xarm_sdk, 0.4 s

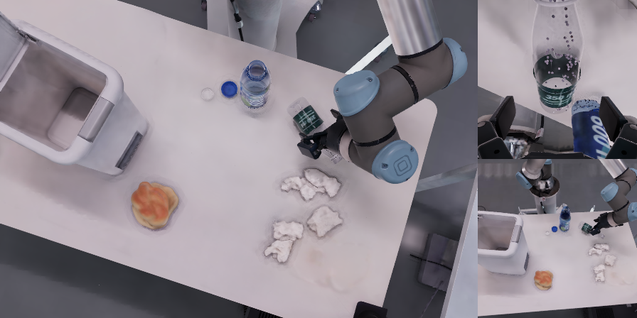R 244 450 73, -6 -51 -86, 99 -11 0, 86. Camera 534 506 1116, -10 -11 -99, -73 68 0
arm.set_servo_cartesian([244.5, 450.4, 73.1, -179.9, 30.9, 83.4])
arm.set_gripper_position(845)

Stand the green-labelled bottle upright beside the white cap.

arm.set_servo_cartesian([244.0, 450.3, 23.5, -179.9, 30.9, 83.4])
